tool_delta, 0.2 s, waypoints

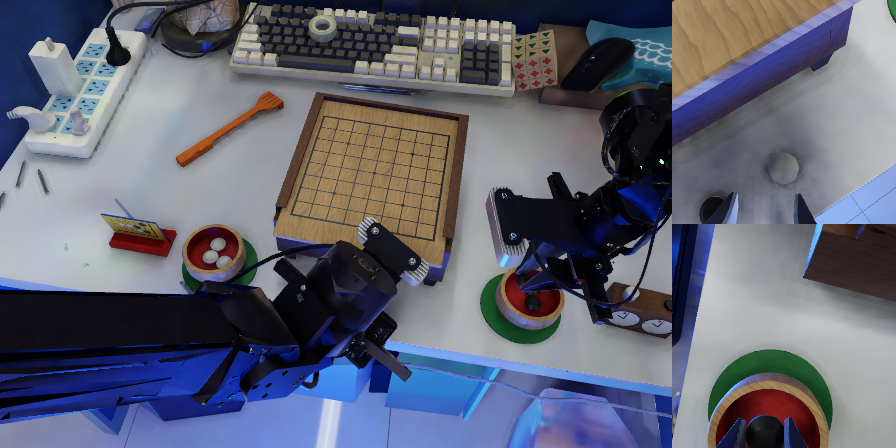R 209 535 308, -41 91 -1, -3 -1 100, 18. L 30 561 286, 35 74 57, 74 16 -66, 25. Camera 605, 0 82 58, 100 0 0

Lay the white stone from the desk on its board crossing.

R501500499500500500482 L498503503489498488501
